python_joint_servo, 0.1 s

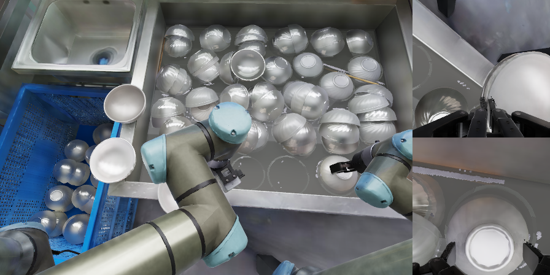R joints 53 -60 130 -161 -90 -46, 435 -491 68, 0 0 -100, -17 98 0, 86. L joints 32 -74 109 -110 -92 -94, 350 6 238, -18 21 -96, -59 76 27, 5. Camera 246 -47 901, 32 7 -94, 7 -100 -5
right.servo_j([0.928, -1.043, 2.272, -2.816, -1.574, -0.807])
right.gripper.move(0.086)
left.servo_j([0.561, -1.290, 1.903, -1.919, -1.611, -1.648])
left.gripper.move(0.005)

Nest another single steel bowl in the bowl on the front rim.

right.servo_j([0.928, -1.049, 2.272, -2.810, -1.574, -0.807])
right.gripper.move(0.045)
left.servo_j([0.566, -1.286, 1.903, -1.922, -1.616, -1.648])
left.gripper.move(0.034)
